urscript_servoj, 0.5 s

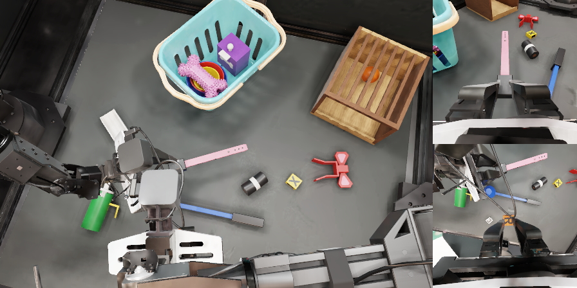R joints 21 38 -41 -17 97 92, -129 36 166, 26 4 -96, 29 -96 3, 25. L joints -21 4 54 99 41 -137, 1 91 72, 41 -71 -58, -86 -50 1, 23. Camera -115 -29 700, 28 8 -96, 24 -97 -1
servoj([0.3593, 0.6572, -0.7113, -0.2890, 1.6867, 1.6130]) # right
rq_move(164) # right
servoj([-0.3750, 0.0653, 0.9493, 1.7323, 0.7236, -2.3961]) # left
rq_move(171) # left

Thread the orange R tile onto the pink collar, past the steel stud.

servoj([0.0736, 0.4261, -0.4173, -0.0738, 1.5201, 0.6355]) # right
rq_move(255) # right
rq_move(255) # left
